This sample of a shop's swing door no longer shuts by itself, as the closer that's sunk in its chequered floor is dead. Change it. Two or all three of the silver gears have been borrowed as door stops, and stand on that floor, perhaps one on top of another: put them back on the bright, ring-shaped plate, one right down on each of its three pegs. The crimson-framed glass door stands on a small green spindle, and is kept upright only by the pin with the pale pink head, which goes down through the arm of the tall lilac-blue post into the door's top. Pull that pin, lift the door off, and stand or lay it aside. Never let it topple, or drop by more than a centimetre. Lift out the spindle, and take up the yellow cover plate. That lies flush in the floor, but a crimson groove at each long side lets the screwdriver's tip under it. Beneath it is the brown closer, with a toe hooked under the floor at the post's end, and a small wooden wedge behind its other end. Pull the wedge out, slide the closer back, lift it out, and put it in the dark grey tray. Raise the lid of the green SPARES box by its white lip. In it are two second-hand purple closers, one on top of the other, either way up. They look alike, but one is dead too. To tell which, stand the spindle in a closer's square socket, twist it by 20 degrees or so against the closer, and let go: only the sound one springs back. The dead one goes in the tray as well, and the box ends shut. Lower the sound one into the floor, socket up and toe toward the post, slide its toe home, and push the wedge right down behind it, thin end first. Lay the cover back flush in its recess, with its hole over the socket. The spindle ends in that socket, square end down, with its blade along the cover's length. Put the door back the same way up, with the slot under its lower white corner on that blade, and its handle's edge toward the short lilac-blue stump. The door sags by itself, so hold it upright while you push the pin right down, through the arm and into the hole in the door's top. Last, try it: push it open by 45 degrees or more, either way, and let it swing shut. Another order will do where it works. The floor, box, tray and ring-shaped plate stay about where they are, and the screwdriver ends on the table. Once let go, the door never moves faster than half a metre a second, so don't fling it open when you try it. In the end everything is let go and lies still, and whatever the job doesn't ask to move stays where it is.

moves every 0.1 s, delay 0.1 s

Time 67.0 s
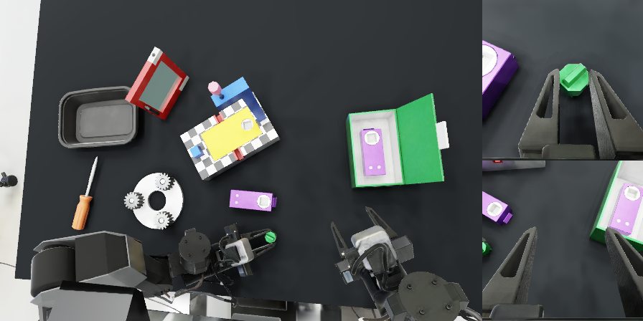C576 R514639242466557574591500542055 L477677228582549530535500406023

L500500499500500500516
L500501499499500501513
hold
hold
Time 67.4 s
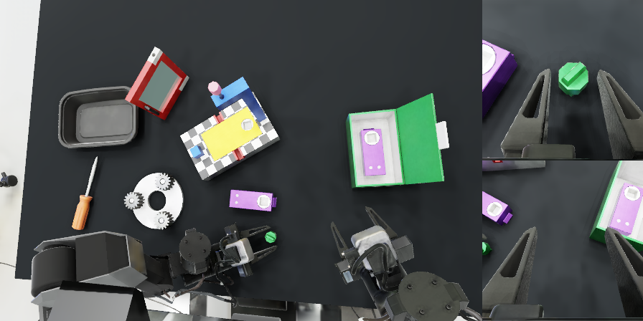C576 R514639242466557574591500542055 L477677228581550530535500406037

L501498501
hold
L500490500
L500482500
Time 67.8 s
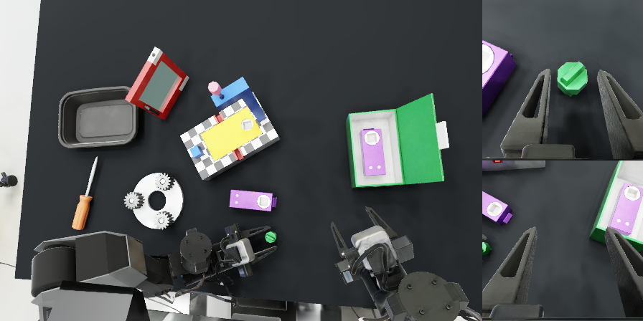C576 R514639242466557574591500542055 L477677227581551529534500406037

L495470513500499500500
L490464525499497502500
L479468548496495506500
L471475566495495509500
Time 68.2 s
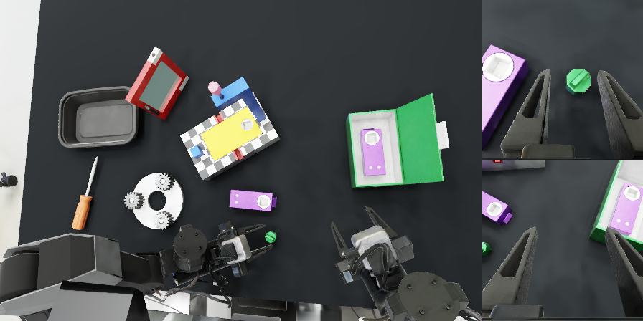C576 R514639242466557574591500542055 L474670231578557527534499406037

L465479577496493510500
L464481576496492511500
L465485571496493511500
L467487568496494510500
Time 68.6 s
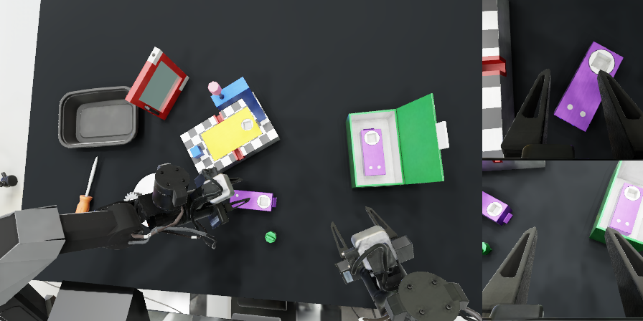C576 R514639242466557574591500542055 L462664257566571526540497408037

L471490560496494509500
L475494554497495509500
L484505539498496508500
L490513529499496506500
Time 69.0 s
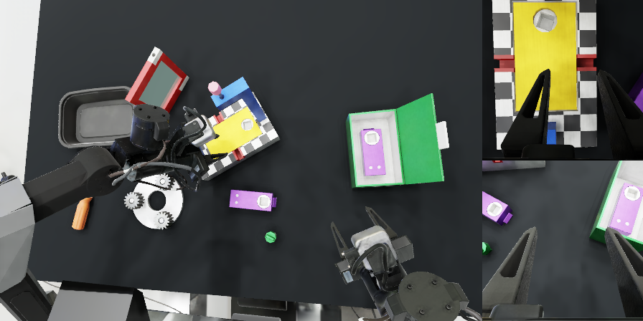C576 R514639242466557574591500542055 L452659279555579528547499411037

L498518513499499504500
L502519505
L504515501
L504513501
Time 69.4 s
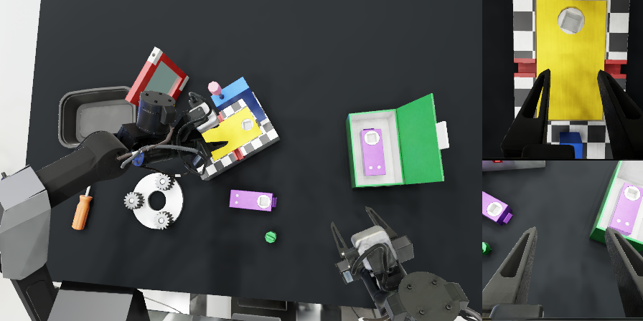C576 R514639242466557574591500542055 L452664284551581528548500412037

L502509501
L500505500
L499503500
hold
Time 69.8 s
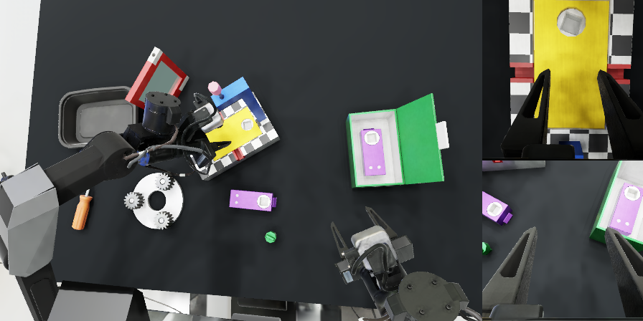C576 R514639242466557574591500542055 L452666284551581528548500412037

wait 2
L500503501500500501540
L500505501500500500540
L501506501499500500532
L500505501500500500513
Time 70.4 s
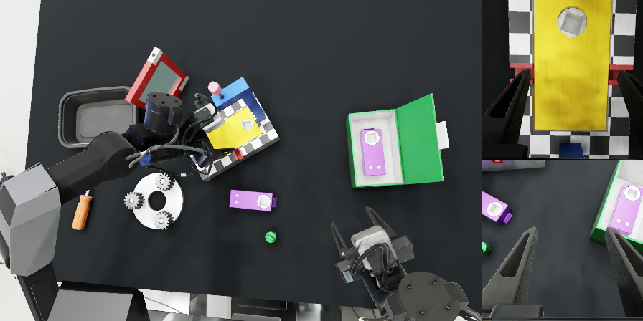C576 R514639242466557574591500542055 L453667285551581528548500412075

L500509501500500500505
L500511501
L500514500
L500514499
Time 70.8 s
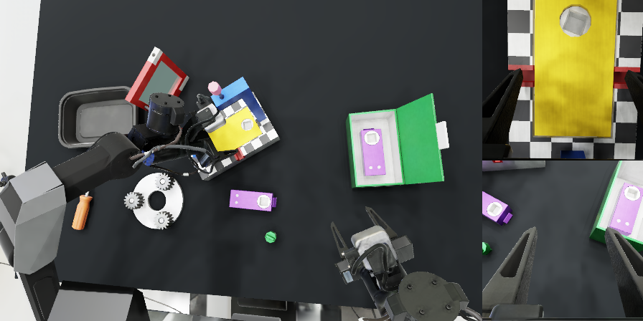C576 R514639242466557574591500542055 L453670285551581529548501412084

L499509499
L499504500
L499503500
L499503500
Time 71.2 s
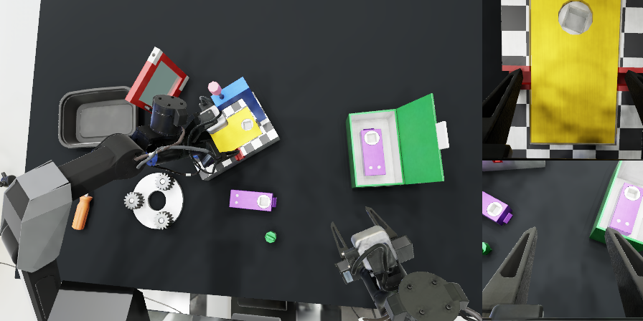C576 R514639242466557574591500542055 L453672285551581528548500412084

L499503500
L499503500
L499503500
L499502500
L499502500
L499502500
L499502500499500501460
L500502499499500501460
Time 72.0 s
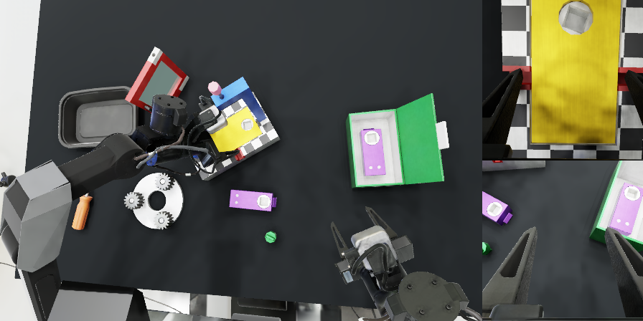C576 R514639242466557574591500542055 L453672285552581528548500412078

L499503500500499501460
L499502500500499501460
L499502499500500501460
L500499500
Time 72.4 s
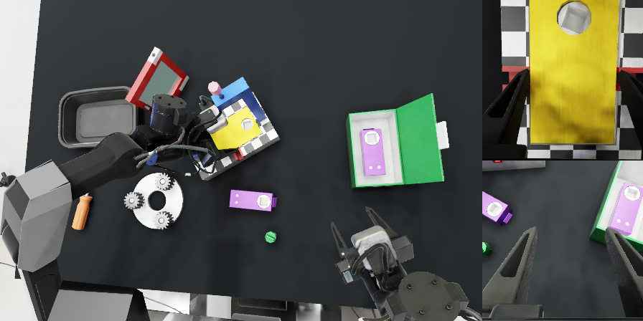C576 R514639242466557574591500542055 L453672285551581528548500412072

L500494500
L500488500
L500482500
L495468493
L489455486500499499490
